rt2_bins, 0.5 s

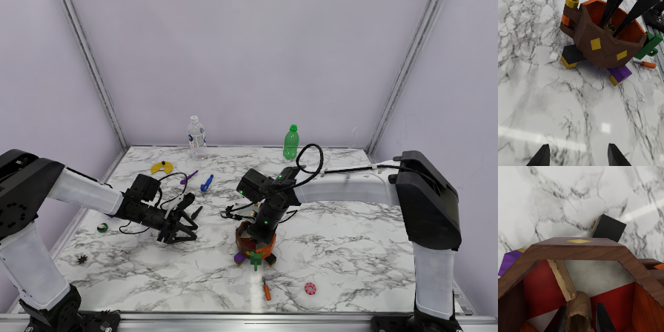R 223 -27 63, 10 24 -96, 92 -38 0, 20. L 245 162 53, -4 -87 -50, -93 -16 34, 49. Camera -174 1 659, 77 -1 -64, 0 -100 1

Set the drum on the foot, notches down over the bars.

0 128 128 128 128 128 128 236 128 128 128 128 128 128 124
